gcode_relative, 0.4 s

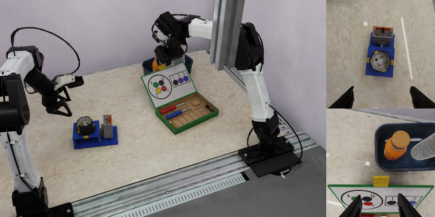R 461 -183 173, 51 11 -85, 21 -98 0, 53. L 309 236 176, -6 -50 -86, -99 11 1, 79. Camera -643 245 909, 72 -27 -64, -36 -93 -1

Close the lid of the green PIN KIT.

T1 G91 G1 X-0.4 Y0.1 Z-0.5 A0.0 B0.0 C0.0 S51.7
T2 G91 G1 X0.0 Y0.0 Z0.0 A0.0 B0.0 C0.0 S79.7
